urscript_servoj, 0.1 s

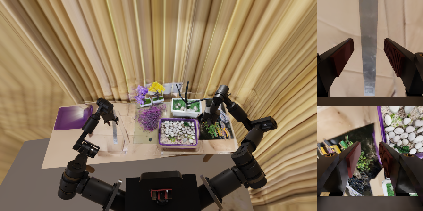R joints -60 40 94 -113 79 125 -105, 413 -362 189, -1 -1 -100, 34 94 -1, 33. L joints 40 75 -77 -69 -36 108 -44, 540 382 41, 0 -1 -100, 14 -99 1, 54. Camera -118 3 1385, 52 -1 -85, -5 -100 -2
servoj([-1.0423, 0.6978, 1.6461, -1.9793, 1.3724, 2.1759, -1.8380]) # right
rq_move(157) # right
servoj([0.6930, 1.3165, -1.3526, -1.2097, -0.6349, 1.8763, -0.7692]) # left
rq_move(95) # left

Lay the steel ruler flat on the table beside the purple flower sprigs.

rq_move(153) # right
servoj([0.7164, 1.3288, -1.3449, -1.1901, -0.6223, 1.8364, -0.7612]) # left
rq_move(87) # left
